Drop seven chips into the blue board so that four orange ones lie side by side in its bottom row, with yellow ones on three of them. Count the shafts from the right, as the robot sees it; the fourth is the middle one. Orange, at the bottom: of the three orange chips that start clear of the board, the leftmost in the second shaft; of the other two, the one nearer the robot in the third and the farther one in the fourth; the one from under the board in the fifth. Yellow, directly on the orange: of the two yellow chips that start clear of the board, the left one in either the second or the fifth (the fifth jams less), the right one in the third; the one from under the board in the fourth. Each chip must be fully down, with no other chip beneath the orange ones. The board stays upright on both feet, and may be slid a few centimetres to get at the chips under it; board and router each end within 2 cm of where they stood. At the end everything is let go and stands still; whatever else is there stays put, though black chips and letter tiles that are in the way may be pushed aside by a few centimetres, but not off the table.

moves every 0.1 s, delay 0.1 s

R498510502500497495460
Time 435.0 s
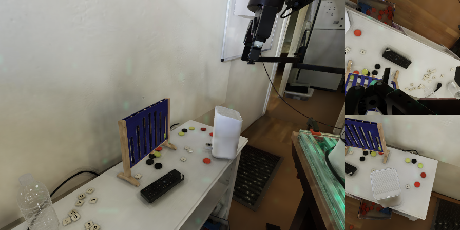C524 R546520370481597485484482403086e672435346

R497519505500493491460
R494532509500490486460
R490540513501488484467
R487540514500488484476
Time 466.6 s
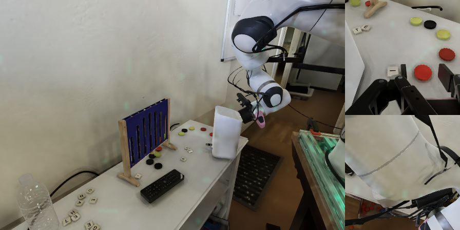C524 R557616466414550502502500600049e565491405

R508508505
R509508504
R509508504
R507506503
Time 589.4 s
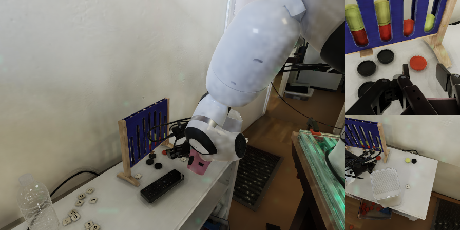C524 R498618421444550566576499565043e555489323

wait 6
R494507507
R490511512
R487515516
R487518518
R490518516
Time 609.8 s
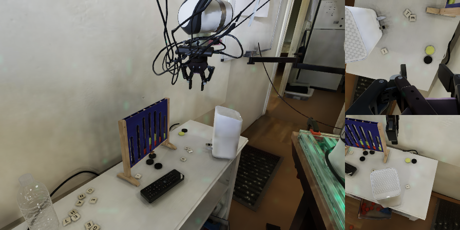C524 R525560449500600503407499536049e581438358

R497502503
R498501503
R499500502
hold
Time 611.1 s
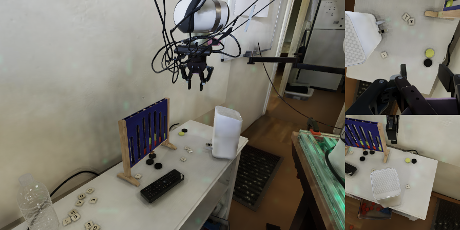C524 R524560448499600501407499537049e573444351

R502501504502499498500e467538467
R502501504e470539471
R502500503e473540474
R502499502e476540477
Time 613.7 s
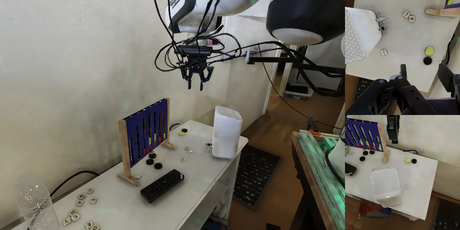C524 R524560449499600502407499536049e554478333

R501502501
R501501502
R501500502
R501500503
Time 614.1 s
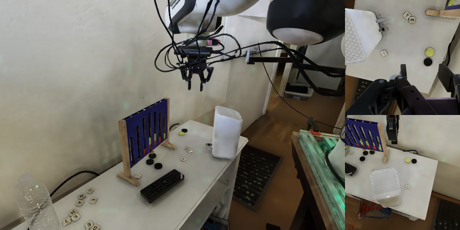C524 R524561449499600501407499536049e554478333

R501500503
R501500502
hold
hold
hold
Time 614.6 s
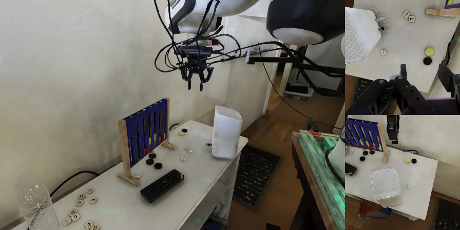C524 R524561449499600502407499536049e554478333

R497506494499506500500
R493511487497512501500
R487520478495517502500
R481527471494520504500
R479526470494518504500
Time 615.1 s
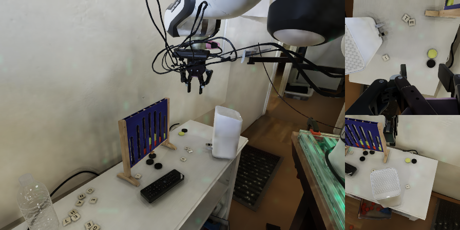C524 R522566445499600499412500547049e554478332

R478530472492518506500
R478532476491519507500
R481531482492517508500
R483534494490516510500
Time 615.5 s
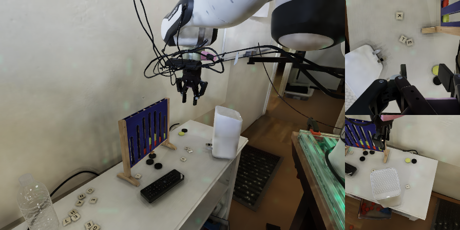C524 R516576437494599491420500560049e554480332

R483537504488515512500
R485535511489513511500
R486534521487511513500
R486531527486510515500
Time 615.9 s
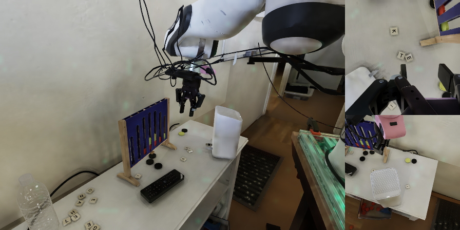C524 R513589439481597482429500571049e551482342

R487527528487507515500
R490526531486505516500
R492525532485504517500
R493523530486503516500
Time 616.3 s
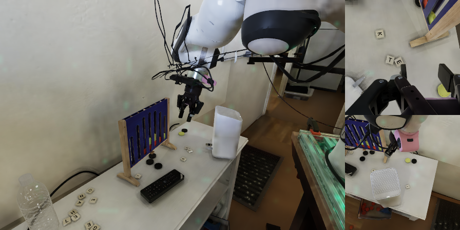C524 R512597448467590472434499575049e550485360

R497525533485502517500
R499527535485502517500
R501528534486501515500
R505532535486500515500
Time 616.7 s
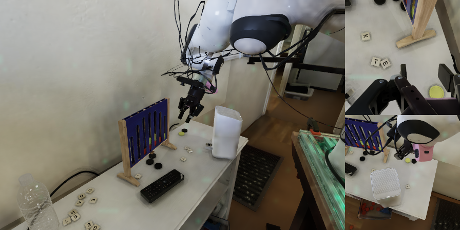C524 R512602457453580463436498577049e552488377

R507535533487500514500
R508536529487499513500
R507531520490499509500
R506529515489498509500
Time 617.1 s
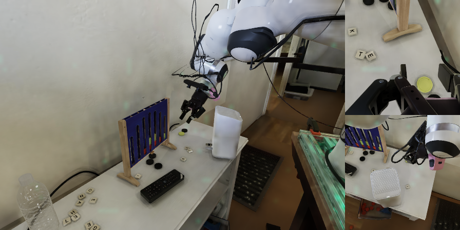C524 R514608467442569457438497578049e558496395

R504526510489498509500
R504524508489498509500
R506524507490498509500
R507522505491498508500e528531531
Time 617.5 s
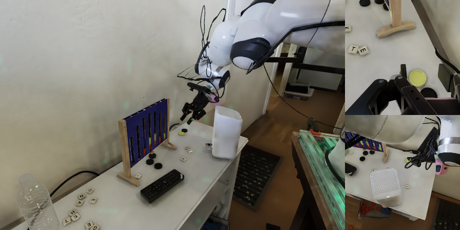C524 R514611472436560451438497578049e565503406

R506520501492498505500e523524524
R506518498492498504500
R508518497493497503500
R509518496493497503500
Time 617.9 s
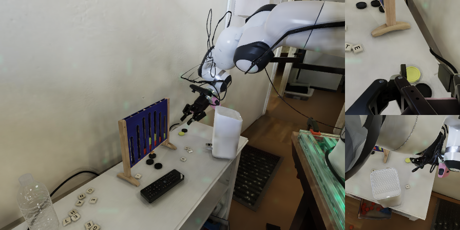C524 R514613475432554450439496579049e570507412

R511520495492497503500
R511520493492497502500
R510518492493498501500e517518513
R508517490494498500500e513514509
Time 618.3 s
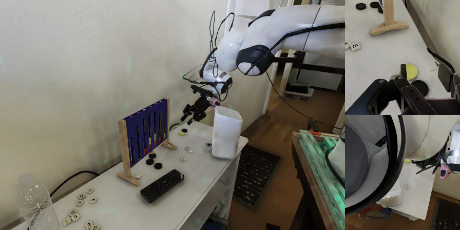C524 R515614477431551448438496578049e573510415

R507515489494498499500
R507514491495498498500
R507513491496499498500
R507513492496499498500
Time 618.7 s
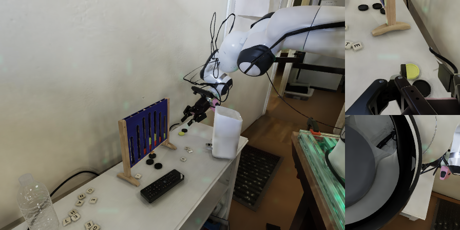C524 R515615476431550447437497578049e575511416

R505510494497500498500
R503506496
R502501498
R500498499
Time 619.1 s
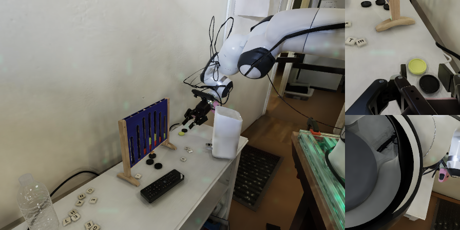C524 R517618474432550446437500578049e575513417

R500497500
R500497500
R501498500
hold
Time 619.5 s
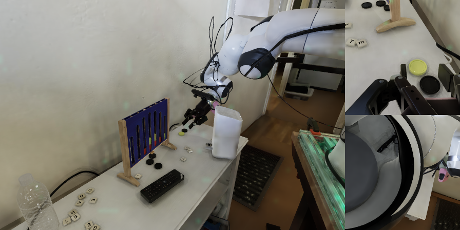C524 R517618474432549445437500578049e575513416

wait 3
R495505496
R490510493
R487514490
R485518489
R487517492
R488517495e502505501
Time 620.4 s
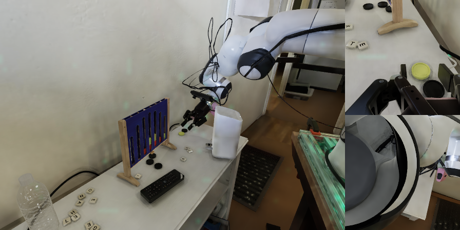C524 R514620470433549444436501577049e575514416

R488515498e504504502
R489514498
R490510499
R491508501
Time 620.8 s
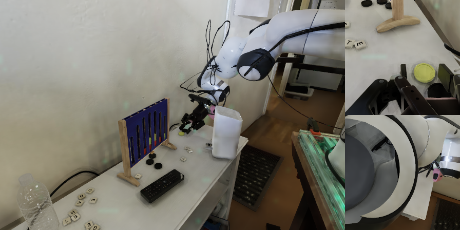C524 R512623469433549444436501577049e574515416

R492508501
R493509501
R495509501e506502505
R496508502e506502505
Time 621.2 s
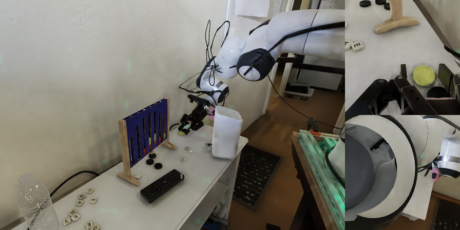C524 R511624468433549444436501577049e575515416

R496506503
R496502504
R496502504
R496501502
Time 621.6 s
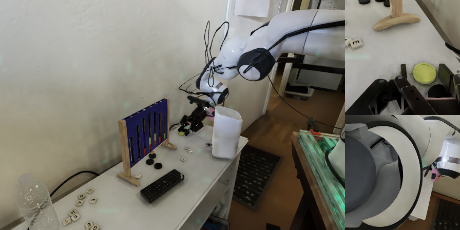C524 R511626469433549445437501577049e575515416

R497500501
hold
hold
hold
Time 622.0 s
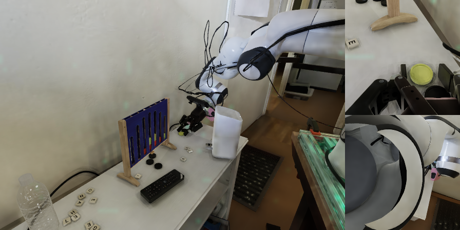C524 R510626469432550445437500578049e576515417

hold
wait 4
R501500499499500500460
R501500499499500500460
R501501499499500500460
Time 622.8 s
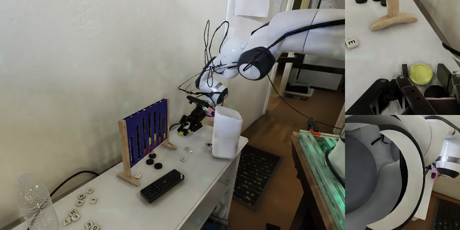C524 R510625469432549445437500578036e576515417

R501501498499500500464
R501501498500499500469
R501501498500499500469
R501501498500499500469
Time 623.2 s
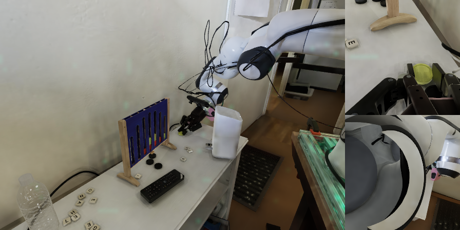C524 R510625469432549445437500578031e576515416

R501501498
R501501498
R501501498
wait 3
R498497495501498499490
R495493490502496497490
R492482482506490493490
R490472476510485490490
R491461475514482487490
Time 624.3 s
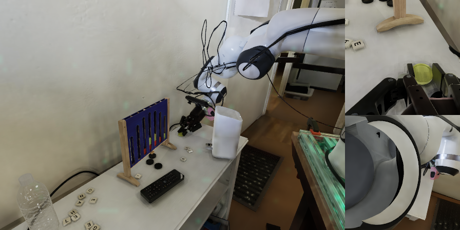C524 R509624464440554441430501572031e572511413

R493454475516481487490
R499451478518482487490
R504452480519483489490
R509453482519485490490
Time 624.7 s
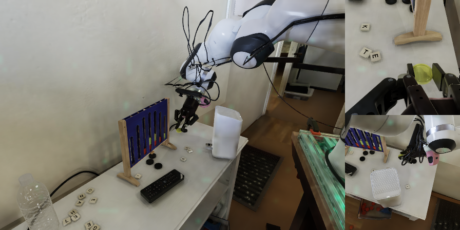C524 R507610456464572440415502552031e561497400

R512453483520485491490
R513453484521485492490
R513452484521485493490
R513452484522485494490
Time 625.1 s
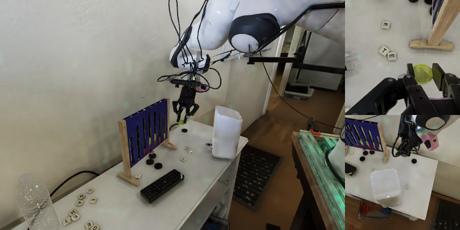C524 R511599452481584449408502538031e556486386

R513451484522485495490
R513451484523485496490
R512451483523485497490
R511450482523484499490
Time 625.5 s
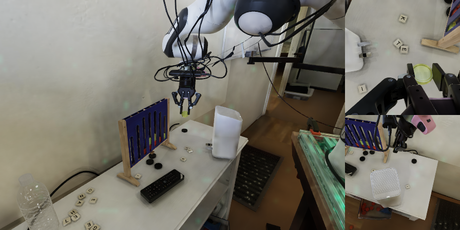C524 R514586448495594467403503522031e554475367

R509450481522484500490
R505451479522484501490
R501452477522484502490
R495455474522483503490
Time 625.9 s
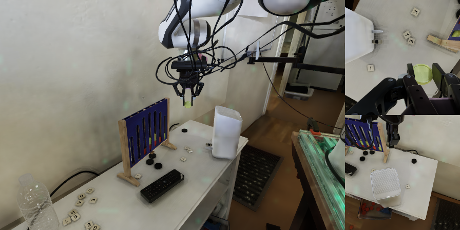C524 R516573443502599488400502506031e557467346

R489457472522482504490
R482463470521481504490
R477467470521481505490
R471473471520480506490
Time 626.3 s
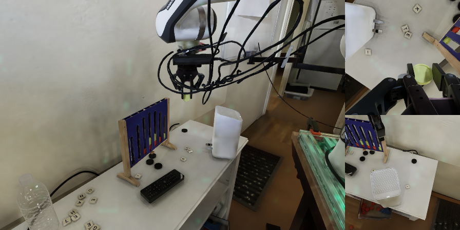C524 R511563432499599512401501484031e566463324

R468477473520479507490
R464482475519478507490
R460485477518477508490
R457488478516477509490
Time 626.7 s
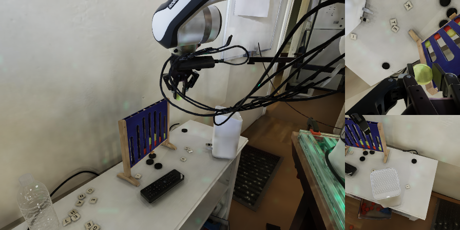C524 R502560421490596526408501462031e573463312

R456491479515476510490
R467493488511483508490
R467494488509483508490
R463494486508480508490
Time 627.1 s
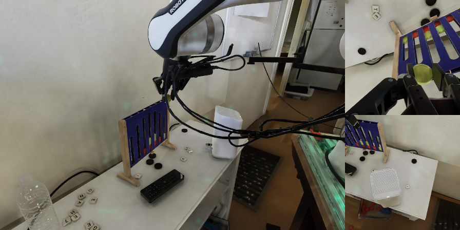C524 R494560415481593532416501446031e576464307

R468493490507484508490
R465493486505484508490
R463493485504484508490
R461492484503484508490
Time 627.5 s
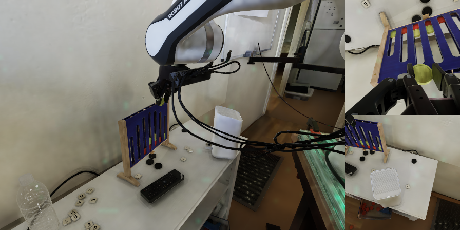C524 R488562411473590533426503433031e577465306

R467491488502488507490
R470491490501488507490e499484516
R471490492500487507490e498481519
R472490493499487508490
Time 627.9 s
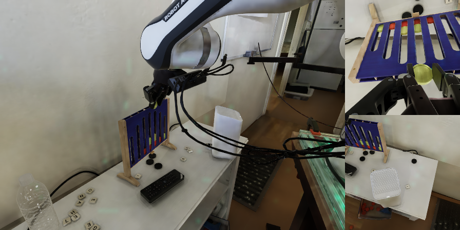C524 R482563407468589532436505424031e577464306

R474489494498488508490
R475488495499490508490
R476488496499491507490
R476488495499492507490
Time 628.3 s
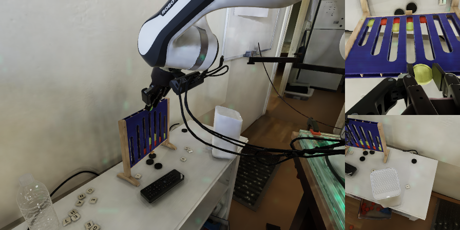C524 R479564405464589528445503417031e576462309

R477489495499492507490
R479488497499495507490
R482488499499497506490
R484487501500499506490
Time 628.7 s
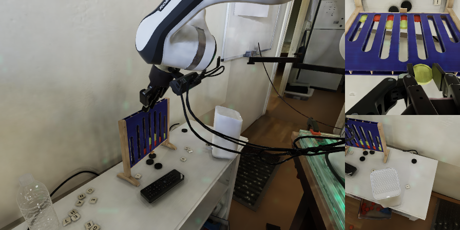C524 R477564403462589525450502414031e575461310

R485487501500499506490
R486488501500499506490
R487488501500500506490
R489489501499500505490
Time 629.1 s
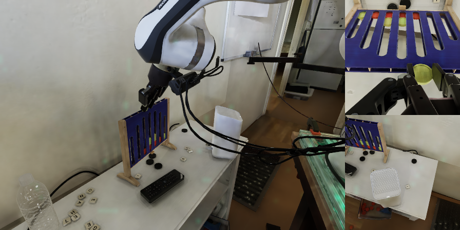C524 R475563404459588525450502413031e575460311

R492492501499500503490
R496496500
hold
hold
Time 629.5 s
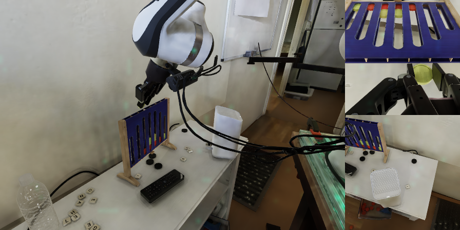C524 R473560404457587524450499413031e575458313

R501502499
R502502500
R502501501
R502501501
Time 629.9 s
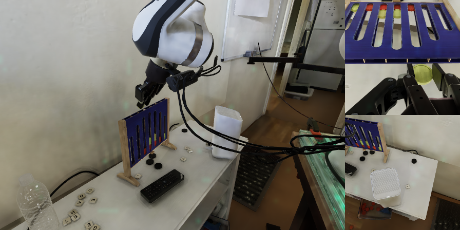C524 R473561403457587523450499413031e575458313

R502501501
R502501501
R502501501
R502501501
R501504502
R501507503
R501508503
R500509503
R499510504
R499509504
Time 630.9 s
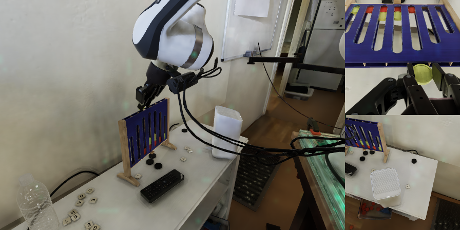C524 R474563403457587524450499413031e575459313

R498507504
R497506503
R498506503
R498506503
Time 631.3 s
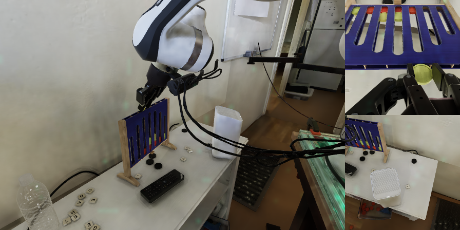C524 R474563404457587524450499413031e575459313

R498506503
R498506503
R498506503
R499506502
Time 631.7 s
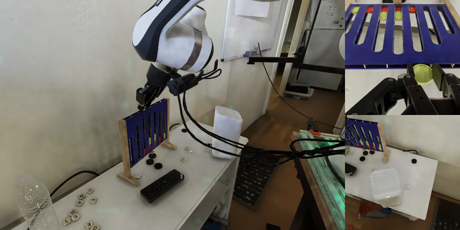C524 R473563404456587524450499413031e574460313

R500506501
R499502501
R498498500
R498496500
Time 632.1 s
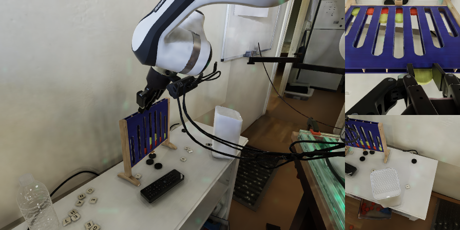C524 R473566404458587525450500413031e573461313

R498496499
R498496499
R499496499
R499496499
R500497499
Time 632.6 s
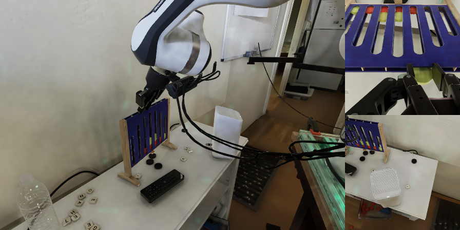C524 R473565405457587525450500413031e573461313

R501498499
R501499498
R501499498
R501499498
